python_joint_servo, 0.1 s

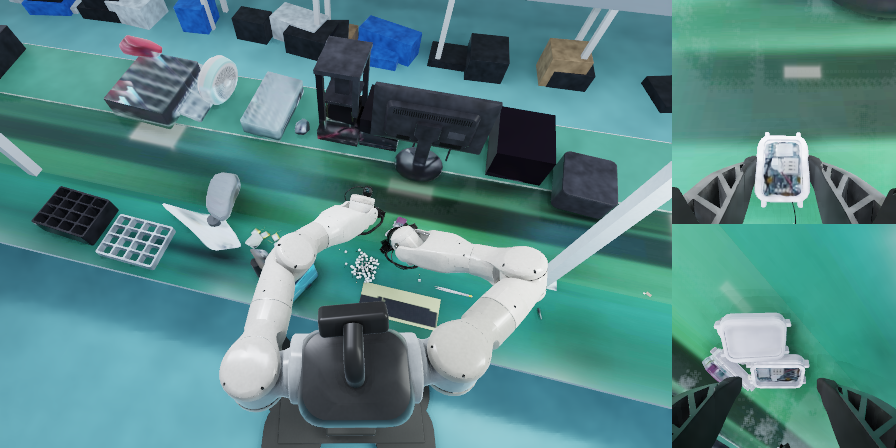R joints -10 -37 -21 -104 -88 -33 38, 495 -197 43, 57 0 -82, -44 84 -31, 58. L joints 9 -100 30 -39 -131 24 28, 607 -111 40, 54 -20 -82, -35 -94 0, 34. Camera -110 26 1211, 49 -2 -87, -7 -100 -2
right.servo_j([-0.167, -0.643, -0.370, -1.814, -1.528, -0.568, 0.668])
right.gripper.move(0.058)
left.servo_j([0.156, -1.744, 0.530, -0.687, -2.282, 0.427, 0.496])
left.gripper.move(0.034)

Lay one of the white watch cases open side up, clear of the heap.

right.servo_j([-0.154, -0.709, -0.347, -1.752, -1.427, -0.656, 0.704])
right.gripper.move(0.059)
left.servo_j([0.177, -1.757, 0.538, -0.656, -2.272, 0.425, 0.480])
left.gripper.move(0.024)
